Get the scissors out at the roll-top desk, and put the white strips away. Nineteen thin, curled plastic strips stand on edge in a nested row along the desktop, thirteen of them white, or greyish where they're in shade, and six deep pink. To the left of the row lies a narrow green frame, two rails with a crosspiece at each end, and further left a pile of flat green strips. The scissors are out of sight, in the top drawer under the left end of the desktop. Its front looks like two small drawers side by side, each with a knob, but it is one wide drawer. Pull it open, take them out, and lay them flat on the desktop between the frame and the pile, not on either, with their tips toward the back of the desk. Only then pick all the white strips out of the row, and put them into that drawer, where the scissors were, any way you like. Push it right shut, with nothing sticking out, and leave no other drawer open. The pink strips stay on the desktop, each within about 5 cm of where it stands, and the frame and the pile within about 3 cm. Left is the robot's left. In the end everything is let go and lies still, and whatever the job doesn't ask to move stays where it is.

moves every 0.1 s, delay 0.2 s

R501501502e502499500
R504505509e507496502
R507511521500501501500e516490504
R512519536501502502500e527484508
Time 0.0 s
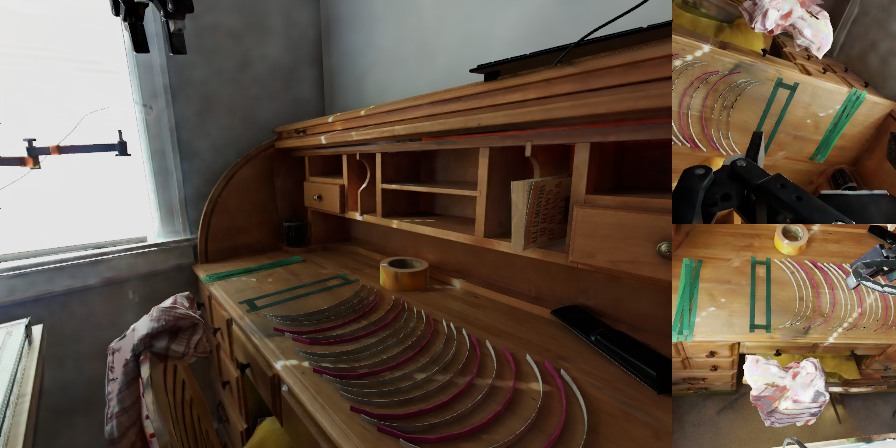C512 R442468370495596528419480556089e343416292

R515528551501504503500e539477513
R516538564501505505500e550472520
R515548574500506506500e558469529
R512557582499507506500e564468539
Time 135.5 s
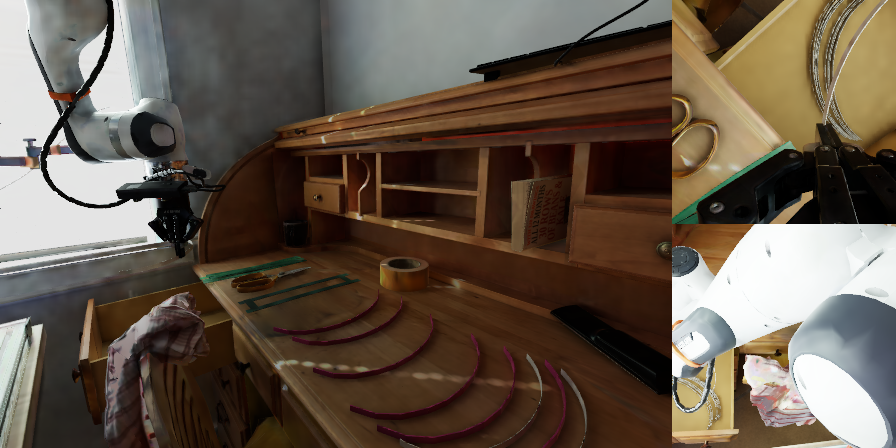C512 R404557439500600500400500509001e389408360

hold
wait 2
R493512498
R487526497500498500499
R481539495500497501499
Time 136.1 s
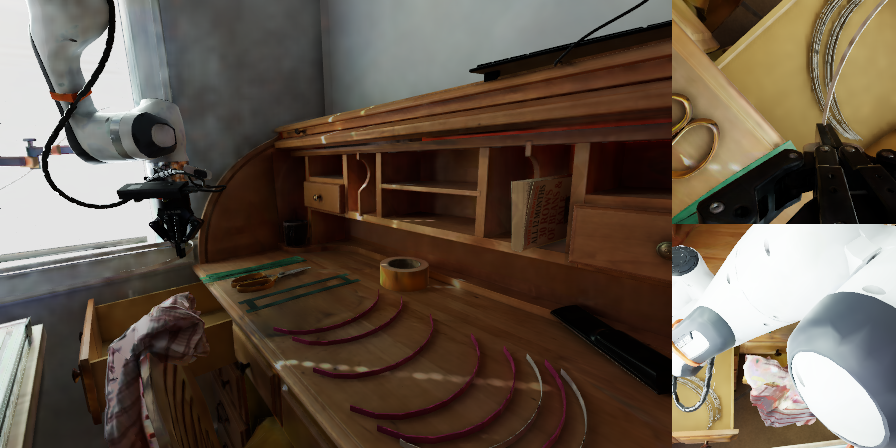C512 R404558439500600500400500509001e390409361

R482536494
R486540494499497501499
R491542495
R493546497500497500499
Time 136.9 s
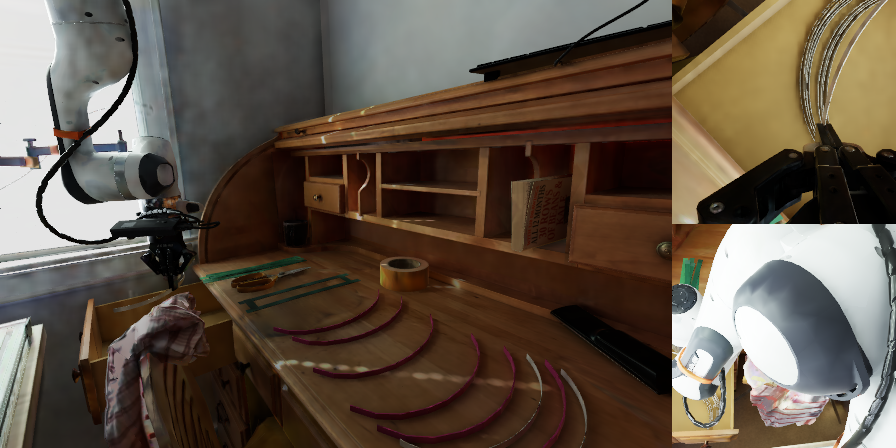C512 R397579437500600500400500503001e395419377

R500538504500499500499
R499541504
R499543505
R500547505
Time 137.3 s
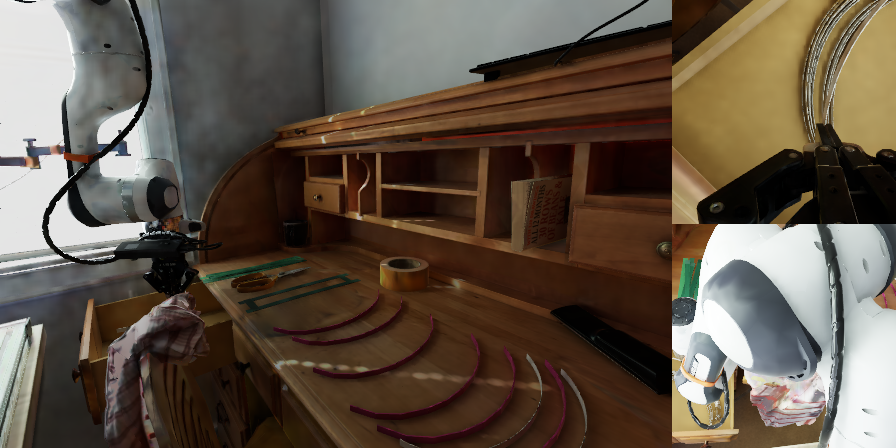C512 R397590436500600499400500503001e396427385

R500539504
R500541504
R500543505
R500547505
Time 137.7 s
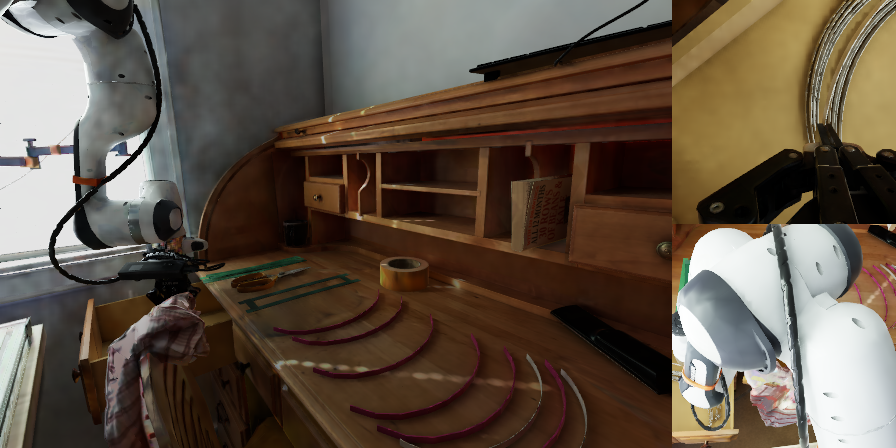C512 R397602436500600499400500502001e396436393

R499539505
R499529505
R500519506
R500509506
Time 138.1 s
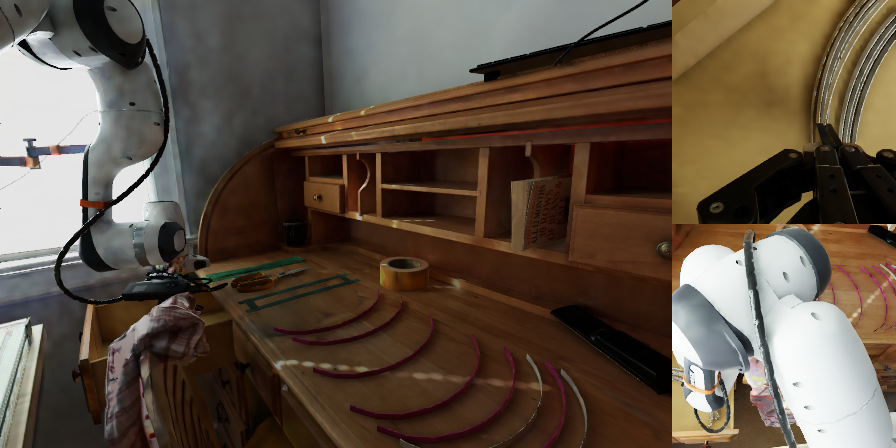C512 R397613436500600499400500502001e395446399

R501504505
R500504505
R500504504
R500504504501501500518
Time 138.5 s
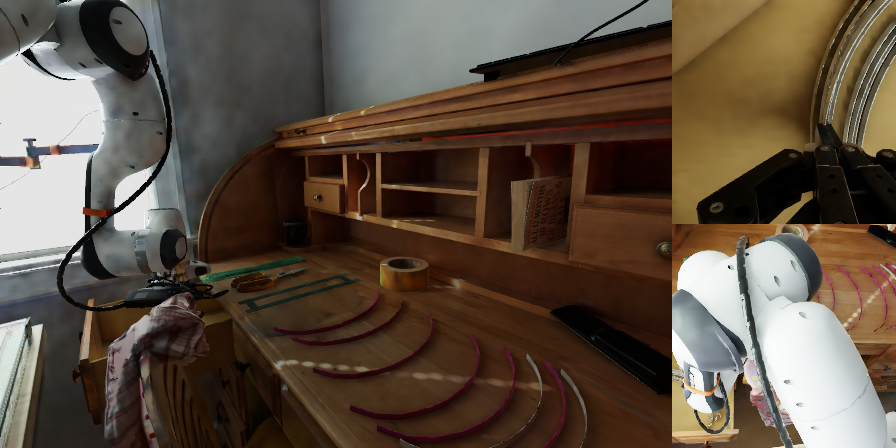C512 R397616437500600499400500501001e395449401

R500503503501501500518
R500503503501501500516
R498502502501501500507
R497481501501502501500
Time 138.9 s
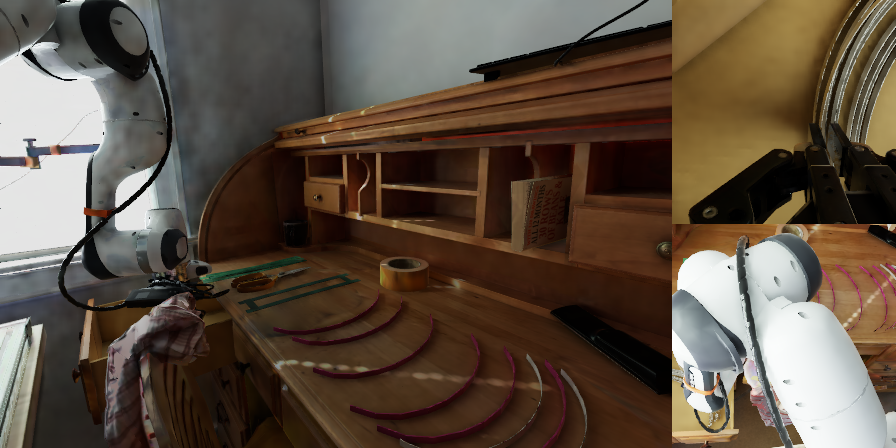C512 R398616437500600499400500502016e395449401

R497460501500504500500
R497439500500505500500
R497420497499506501500
R497430491498505501500
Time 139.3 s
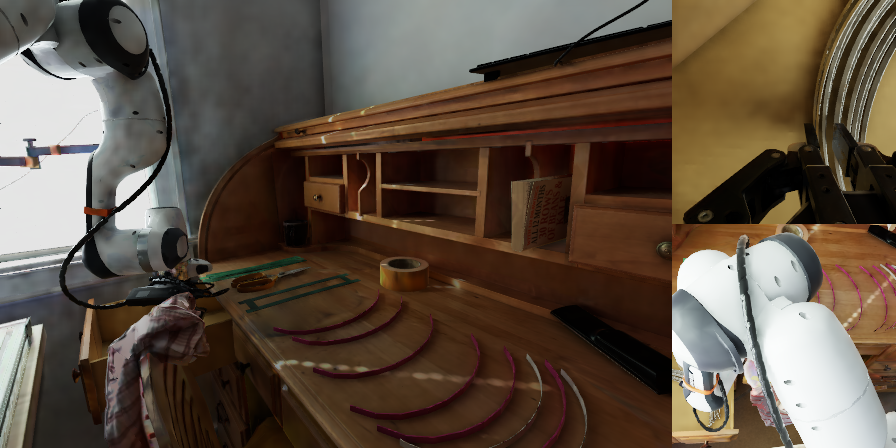C512 R398614439500600501400500503019e395447400

R499425486498505501500
R500424482497506501500
R502419482497506501500
R505414483497506501500
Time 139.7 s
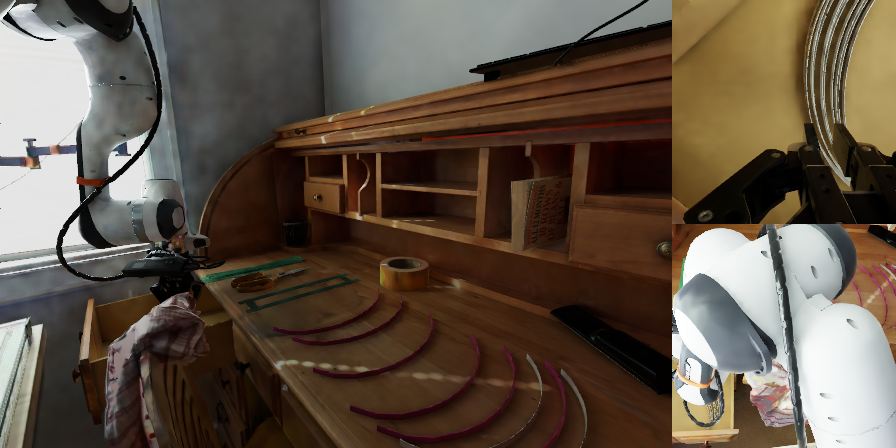C512 R398598442501600503400501507019e395434391

R506432483497504501500
R519437485497503500500
R530442488497503500500
R525457488497502501500
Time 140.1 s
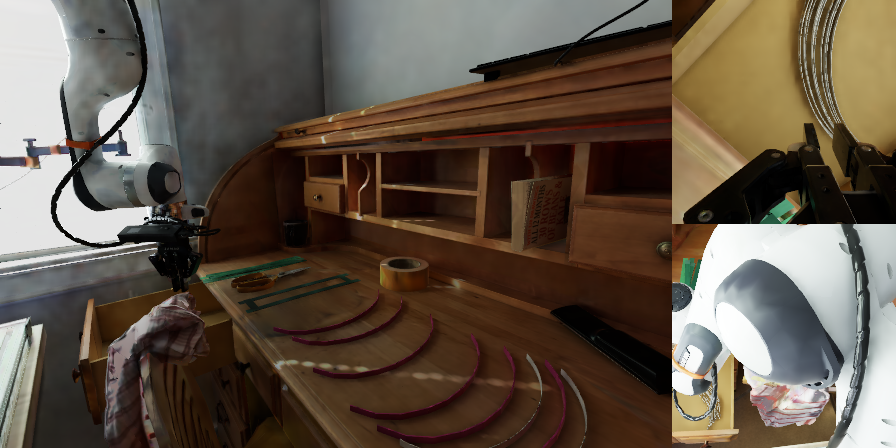C512 R399579444500600503401500514019e395421379

R516470487
R505482486497499501500
R498490486497498502500
R496492486497498502500
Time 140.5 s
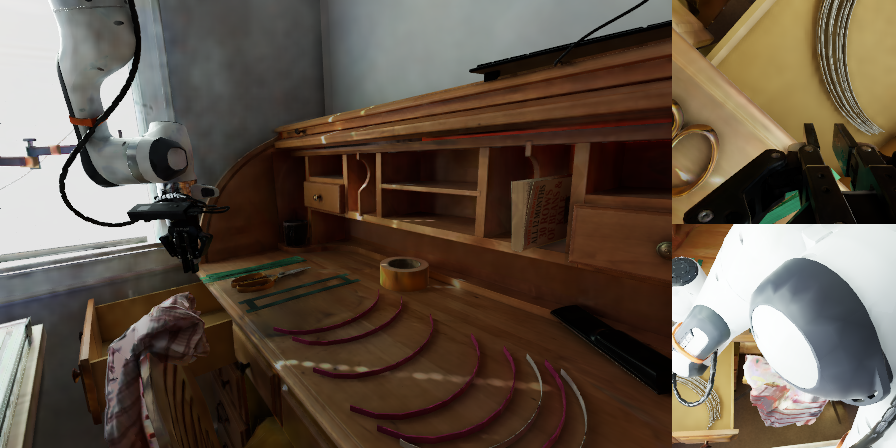C512 R407568444501600503402501518019e395415371

R497492487497498502500
R499492488
R501492491
R501494494
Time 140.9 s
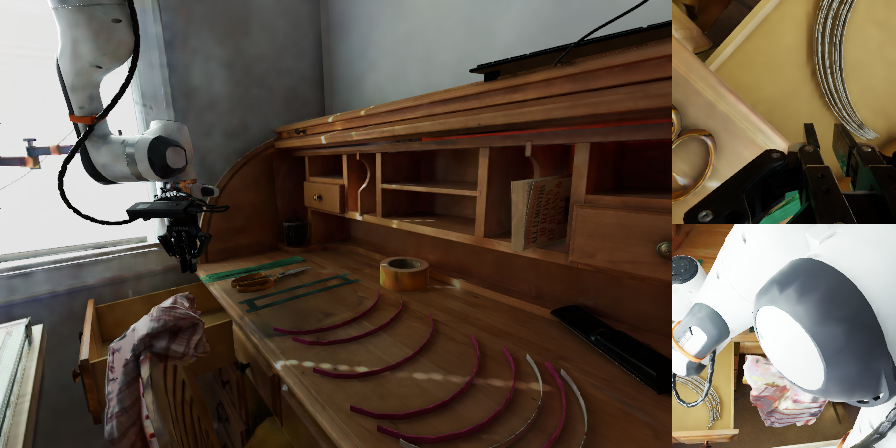C512 R406568442500600501401500517019e395414370

R500496497
hold
hold
R500502502
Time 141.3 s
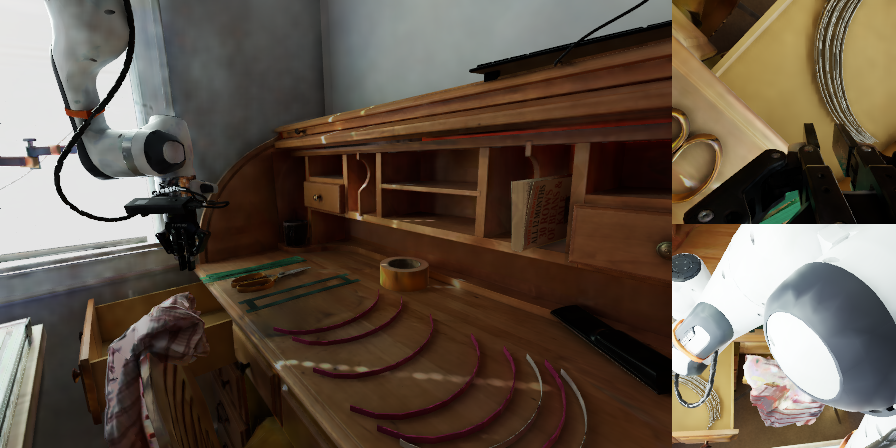C512 R406566440500600500401500516019e394413367

R500502502
R500502502
R500502502
R500502502
R500502502
R500502502
R500502502
R500502502
R500502502
R500502502
R501502502
R501502502
R501501503
R501501502
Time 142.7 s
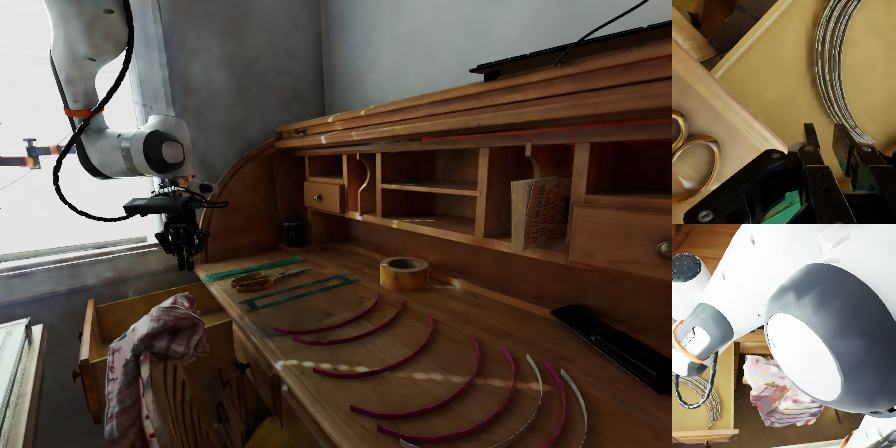C512 R406566440499600499401500516019e394413367

hold
hold
hold
R508500501501502499500e502500500
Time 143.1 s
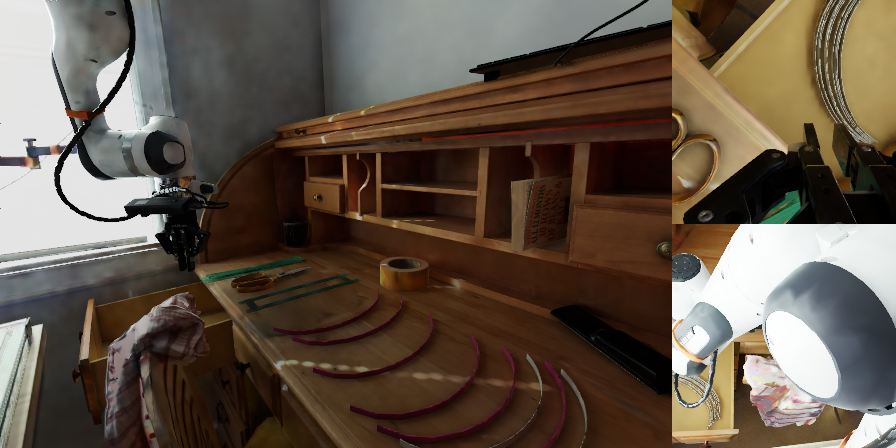C512 R406566440499600500401499516019e395413368

R530500503501504499500e510503501
R564500504501509500500e522508501
R604501500501513500500e538514500
R643503488500517501500e553520497
R613505486499513501500e544518497
R629506471499515502500e551522493
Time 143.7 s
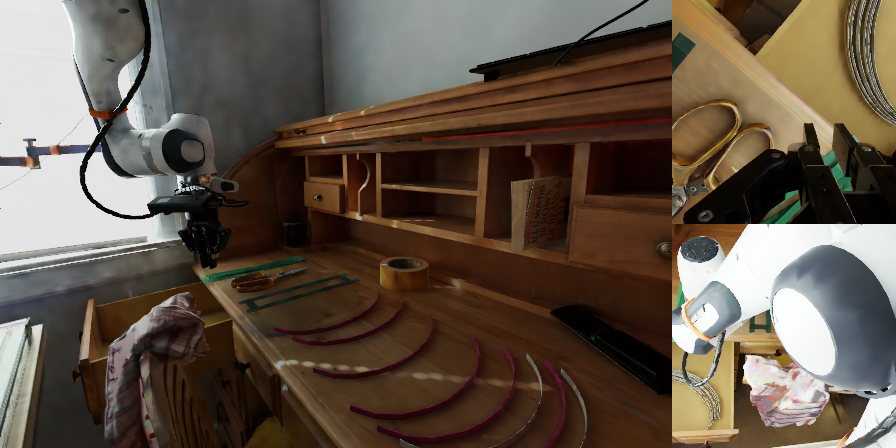C512 R424565441500600501403500526019e400415367

R644507450499517502500e558527485
R611505459499513502500e545521487
R634505431500516502500e553526476
R587505451500510502500e537520483
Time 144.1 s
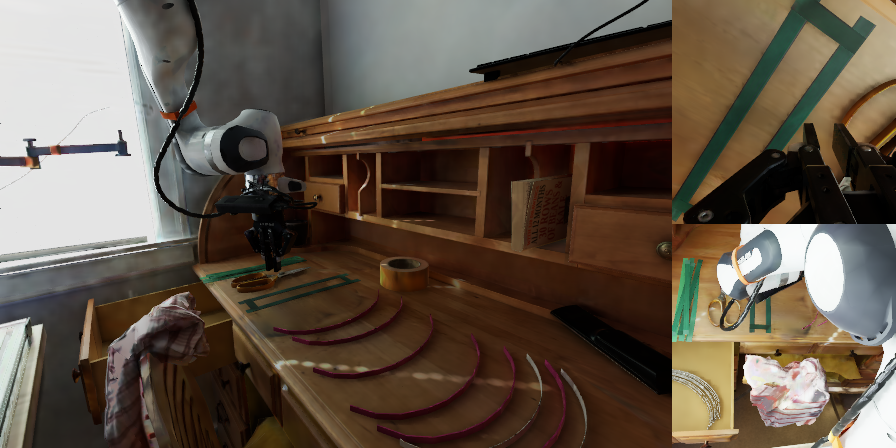C512 R466566431501600501410500543019e414420364

R609504421500514502500e544525472
R624504386500517502500e549530459
R598502406501513501500e539525466
R603503377501514501500e541529455
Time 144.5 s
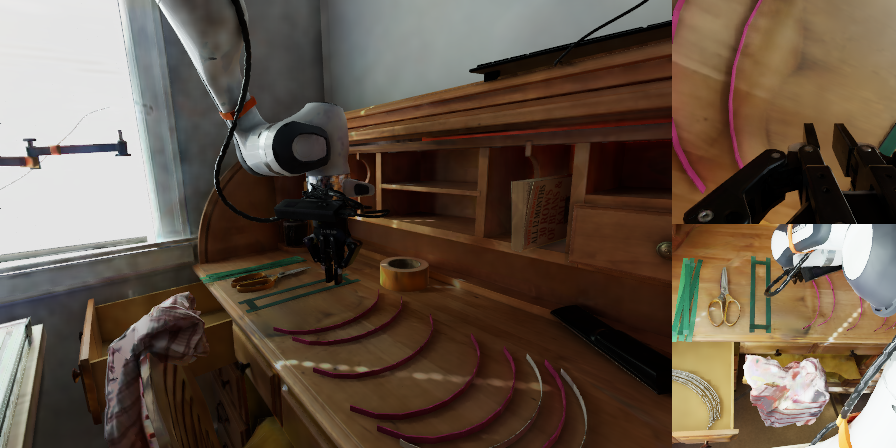C512 R500567409501600501418500557019e427426356

R563504420501509501500e527522470
R565503399501511501500e528525463
R562502382501512501500e526527456
R547501407501509501500e520522465
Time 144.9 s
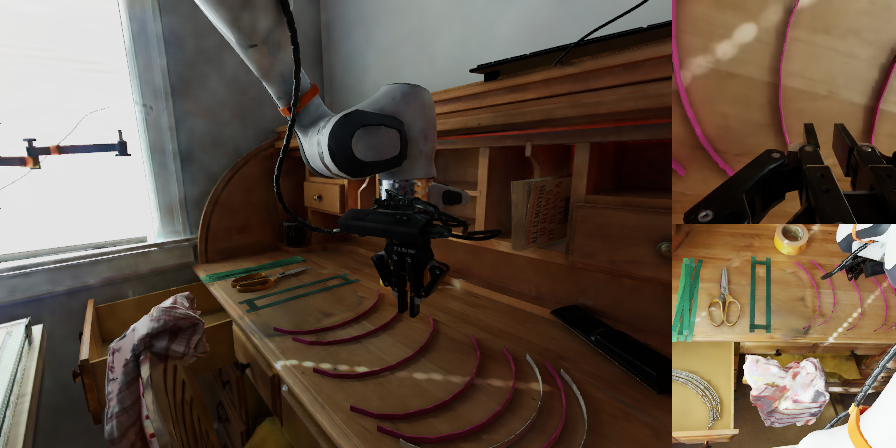C512 R530567374502600501428501569019e438432344

R542500399501508501500e518522461
R531501413501507501500e514520466
R523500435501505501500e511517475
R515500462501503501500e507512484
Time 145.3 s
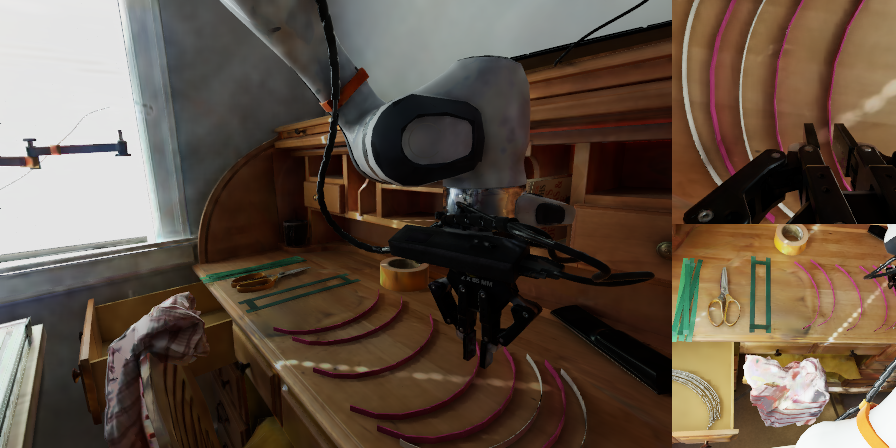C512 R544568341502600500436501577019e444438333

R508499487
R505499502
R503498507
R502498506
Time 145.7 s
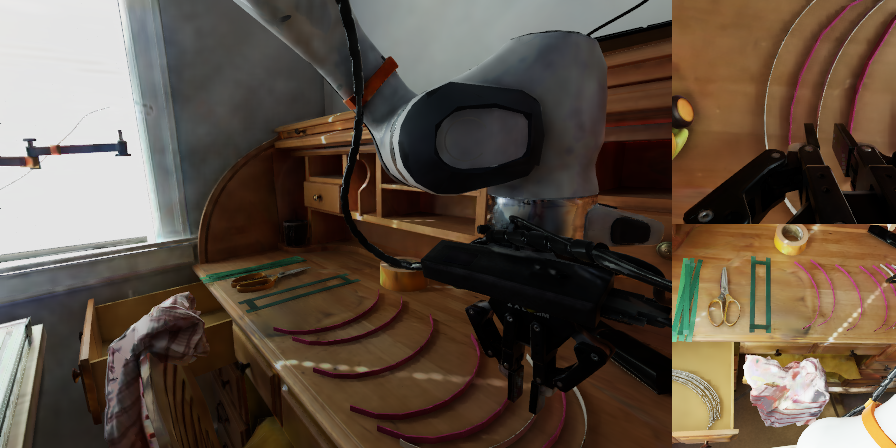C512 R548568326502600500440501580019e446441327

R501498504
R501498503
R501499501
hold
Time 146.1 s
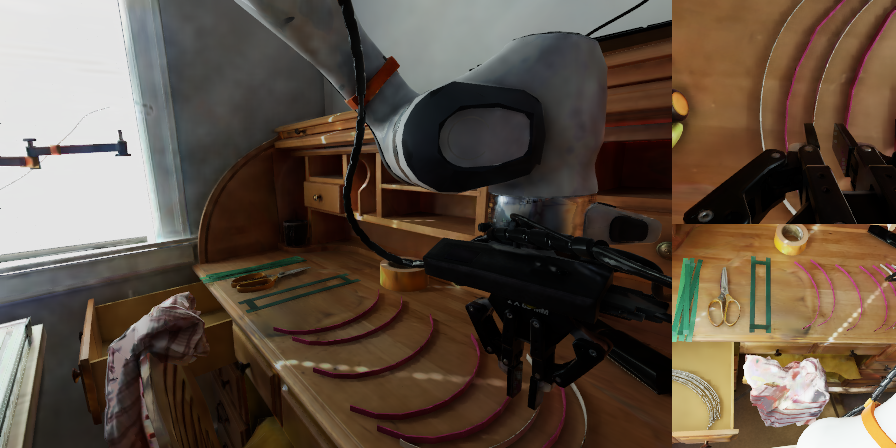C512 R549568328502600501440501580019e446442327

hold
hold
hold
hold
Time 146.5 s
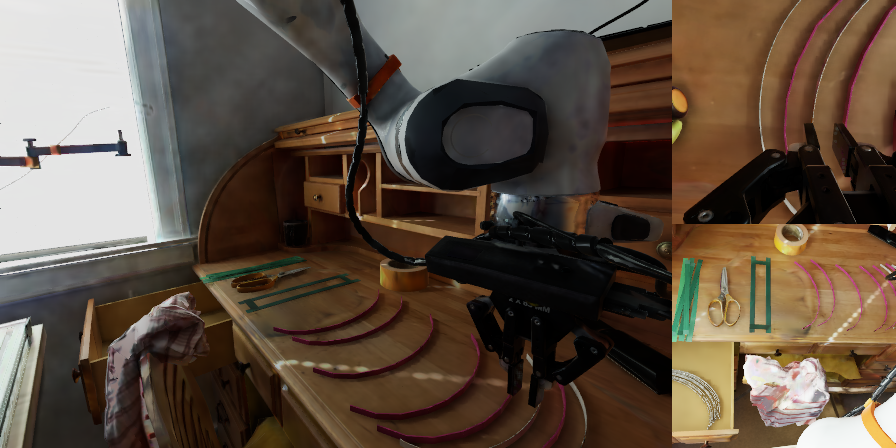C512 R549568328501600501439500579019e446442327

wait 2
R501508500500501501500
R502516500499502502500
R502524500499502502500
R503529500
R503527500
R504522500
R505514500499502498500
